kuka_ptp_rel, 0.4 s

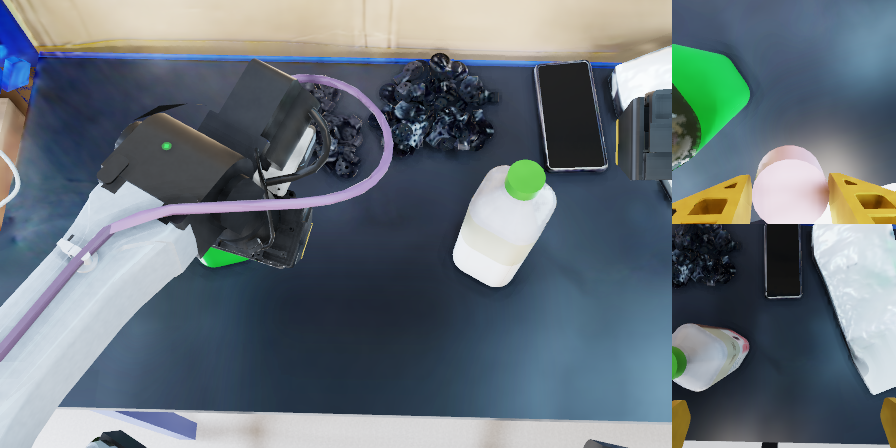R joints -12 77 97 -84 -6 -12, 272 -271 308, 44 1 -90, 1 -100 0, 93. L joints -31 81 71 -68 -3 -12, 248 95 174, 23 -7 -97, -31 -95 -1, 34. Camera 1 -2 815, 37 4 -93, 1 -100 -4

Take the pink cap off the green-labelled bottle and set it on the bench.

L: PTP_REL {A1 -4.51, A2 1.36, A3 -8.40, A4 9.53, A5 -0.67, A6 -2.04}
L: GRIP(21.7)
